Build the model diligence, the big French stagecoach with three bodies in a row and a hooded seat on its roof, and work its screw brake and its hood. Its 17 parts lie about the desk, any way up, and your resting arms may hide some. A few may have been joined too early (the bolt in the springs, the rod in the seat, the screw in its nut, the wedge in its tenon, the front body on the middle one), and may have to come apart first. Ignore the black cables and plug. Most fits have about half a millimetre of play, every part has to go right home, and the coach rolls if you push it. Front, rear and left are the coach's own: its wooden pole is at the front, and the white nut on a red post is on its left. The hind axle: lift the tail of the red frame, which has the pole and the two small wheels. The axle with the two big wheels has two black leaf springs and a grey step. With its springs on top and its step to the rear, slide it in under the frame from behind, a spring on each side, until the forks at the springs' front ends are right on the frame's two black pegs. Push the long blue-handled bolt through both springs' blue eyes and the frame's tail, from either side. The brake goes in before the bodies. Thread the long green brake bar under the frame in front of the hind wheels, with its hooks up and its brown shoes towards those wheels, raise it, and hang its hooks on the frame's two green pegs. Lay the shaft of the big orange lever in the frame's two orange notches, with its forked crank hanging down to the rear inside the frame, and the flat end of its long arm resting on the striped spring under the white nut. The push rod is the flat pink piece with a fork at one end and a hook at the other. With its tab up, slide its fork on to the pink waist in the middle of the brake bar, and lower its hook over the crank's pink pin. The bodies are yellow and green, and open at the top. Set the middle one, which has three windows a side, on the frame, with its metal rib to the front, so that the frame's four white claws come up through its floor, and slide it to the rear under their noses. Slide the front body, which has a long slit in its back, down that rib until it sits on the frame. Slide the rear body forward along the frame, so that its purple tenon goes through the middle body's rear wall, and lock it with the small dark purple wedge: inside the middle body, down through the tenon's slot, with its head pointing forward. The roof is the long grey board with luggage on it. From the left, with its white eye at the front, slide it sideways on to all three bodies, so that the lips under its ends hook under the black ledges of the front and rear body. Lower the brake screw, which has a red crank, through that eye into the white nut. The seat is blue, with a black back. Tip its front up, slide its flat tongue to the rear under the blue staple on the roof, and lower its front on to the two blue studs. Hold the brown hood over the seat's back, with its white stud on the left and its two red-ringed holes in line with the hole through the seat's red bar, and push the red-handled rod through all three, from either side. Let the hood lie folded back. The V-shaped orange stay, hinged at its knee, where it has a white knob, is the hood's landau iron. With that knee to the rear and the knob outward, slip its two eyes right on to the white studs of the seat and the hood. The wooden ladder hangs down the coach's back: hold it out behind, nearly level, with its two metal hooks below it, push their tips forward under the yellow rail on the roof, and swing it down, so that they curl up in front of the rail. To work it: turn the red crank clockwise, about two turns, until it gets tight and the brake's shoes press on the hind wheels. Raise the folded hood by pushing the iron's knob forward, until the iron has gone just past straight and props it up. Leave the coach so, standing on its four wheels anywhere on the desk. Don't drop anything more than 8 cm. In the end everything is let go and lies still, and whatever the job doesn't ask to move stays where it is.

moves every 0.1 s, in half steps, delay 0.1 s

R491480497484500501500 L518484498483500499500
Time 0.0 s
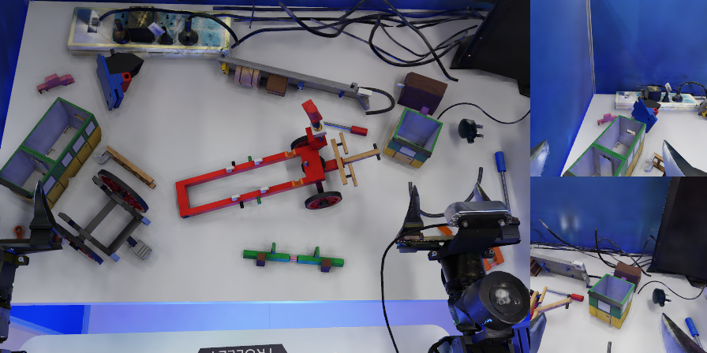C567 R579675319497509600600493503088 L426669317496499600600500504088

R479460494467502502500 L537468499468500499500
R479444492463504503500 L543458497460498500500
R484454490459508502500 L536466495456494501500
R484460488456508501500 L536470493454494500500
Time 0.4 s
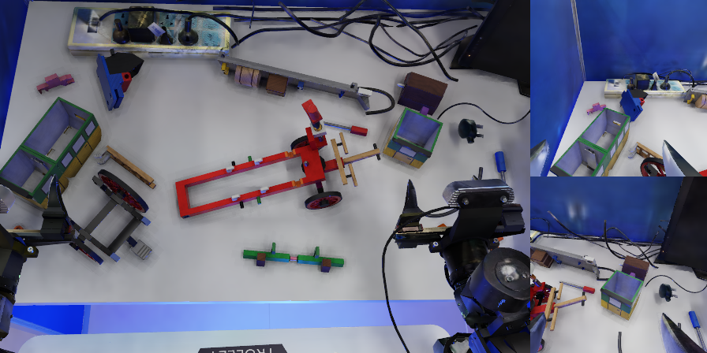C567 R574667318496527596600495506088 L434662317500518598600500500088

R481458487456506501500 L536468493456494499500
R483458486457508503500 L537468492456494499500
R483458485455508504500 L537468492456496499500
R484458484456506501500 L537468491456496501500
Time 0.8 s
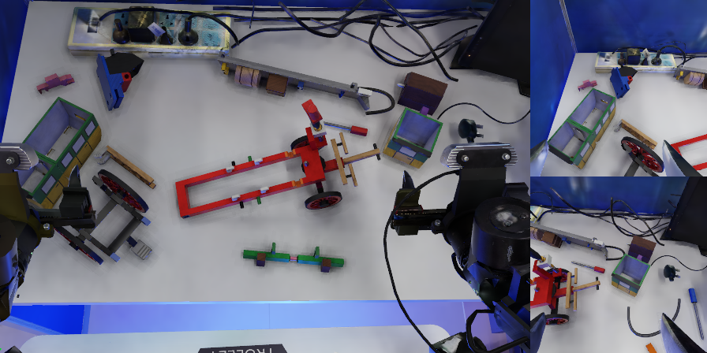C567 R569655317497556583600498505088 L445653316499549587600500500088

R484458482456506501500 L538468488456496501500
R481458481456504501500 L538468486456496501500
R479458479454504502500 L539468485454496502500
R478458477454504502500 L541468485454498500500
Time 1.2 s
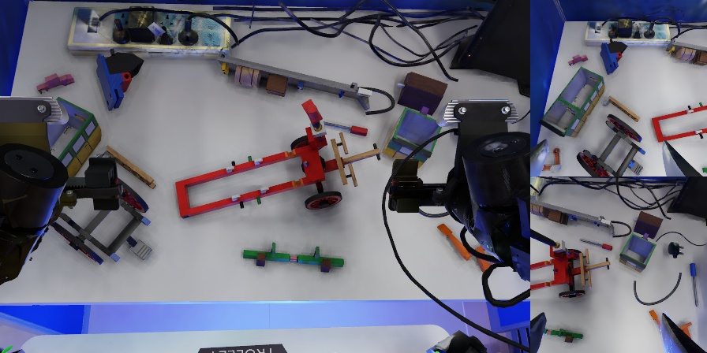C567 R564645315498576565600500503088 L454645316498571571600501501088

R478458476454504502500 L541468483454500500500
R490480480470502499500 L520484483471500501500
R501500483485502498500 L502500485486500502500
R507502487 L494502489
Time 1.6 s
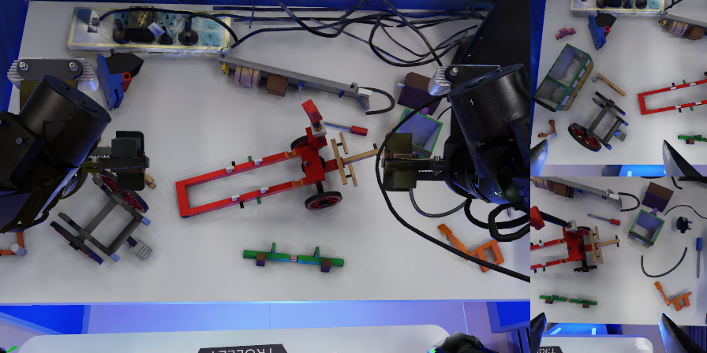C567 R561640313498587549600501502088 L459641315498583556600501501088

R503498495 L496500495
L497500497
L497500497
hold
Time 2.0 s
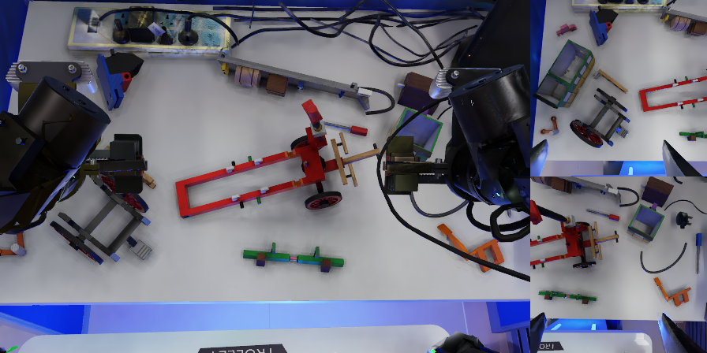C567 R561640313498587548600502502088 L459641314498583555600502501088

hold
hold
hold
R477518499502494499460
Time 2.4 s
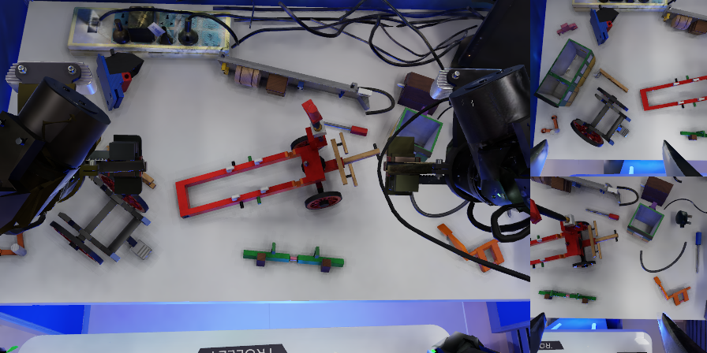C567 R561640312498588548600502502088 L459641314498584555600502501088

R453536496503486501460
R439544498503484503472
R461522502505490503491
R459522504507492502500
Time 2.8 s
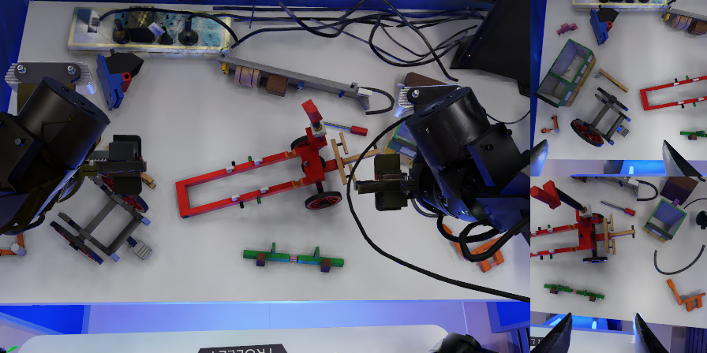C567 R552647311492588547599502512046 L459641314498584555600502501088

R450532501506488500500
R437542499505484503500
R461524502505490503500
R459524504505492503500
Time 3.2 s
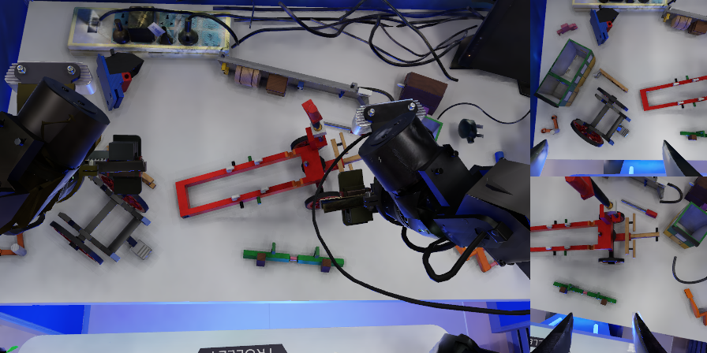C567 R543653310488587548598502521046 L459641314498584555600502501088

R448532502505488503500
R437542499505484503500
R459526502505490503500
R459524502505490503500
